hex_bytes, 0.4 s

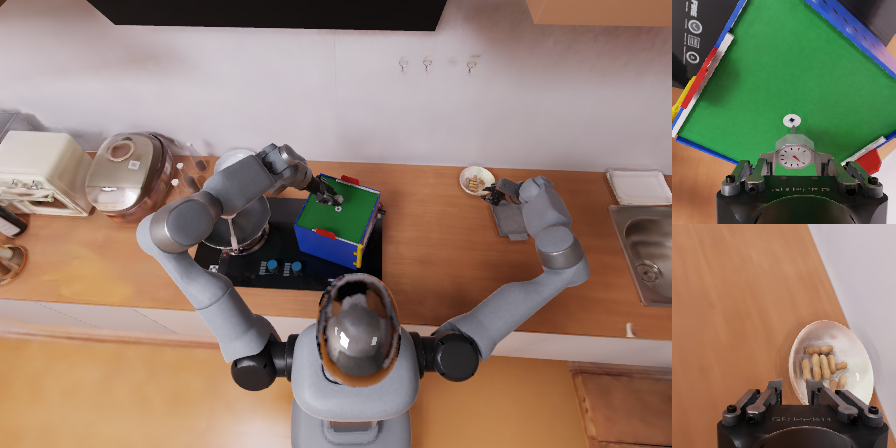R 555 1186 806, -20 80 56, 39 -45 80, 24. L -19 997 660, 54 83 15, -27 0 96, 40. Camera 1257, -2 87 49, 100 2 0

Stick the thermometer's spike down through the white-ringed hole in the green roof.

800800800800800800C4683E8028667E57E880FFFF
